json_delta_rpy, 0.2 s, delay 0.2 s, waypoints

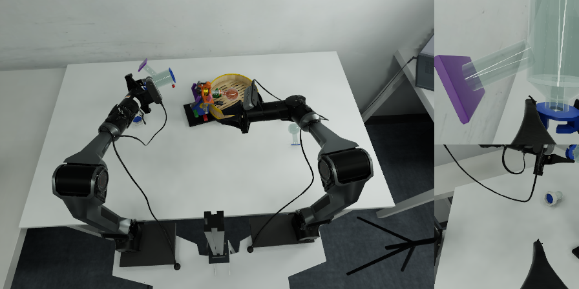R 313 -47 240, 14 94 -32, 97 -20 -16, 36. L 486 233 212, 89 -13 -43, -45 -28 -85, 34. Camera -144 -4 924, 46 -1 -89, -6 -100 -1

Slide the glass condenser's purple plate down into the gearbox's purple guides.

{"right": {"position": {"x": -0.3, "y": -0.7, "z": -0.5}, "rotation": {"roll": -0.1, "pitch": 0.0, "yaw": -0.1}, "grip": 0.37}, "left": {"position": {"x": -50.7, "y": -35.5, "z": 20.8}, "rotation": {"roll": 8.8, "pitch": -9.1, "yaw": -16.0}, "grip": 0.20}}
